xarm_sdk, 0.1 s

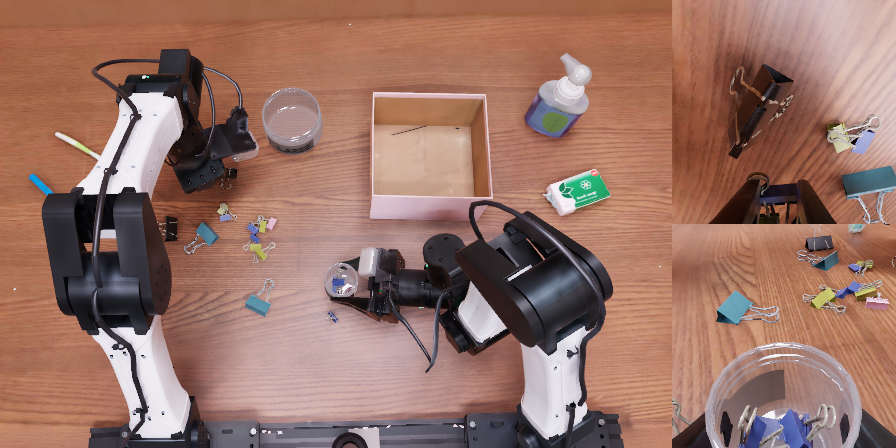R 235 21 31, 17 94 -30, 98 -18 -1, 50. L 408 241 62, 0 0 -100, -90 -43 0, 18. Camera 25 32 908, 33 0 -94, -3 -100 -1
right.set_servo_cartesian([234.8, 21.0, 30.6, -177.5, -72.4, 77.4])
right.set_gripper_position(469)
left.set_servo_cartesian([407.7, 241.3, 61.5, -179.9, -0.1, -64.3])
left.set_gripper_position(167)

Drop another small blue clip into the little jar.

right.set_servo_cartesian([234.7, 20.9, 30.6, -177.5, -72.4, 77.4])
right.set_gripper_position(416)
left.set_servo_cartesian([420.4, 257.5, 16.7, -181.1, 0.6, -66.7])
left.set_gripper_position(120)
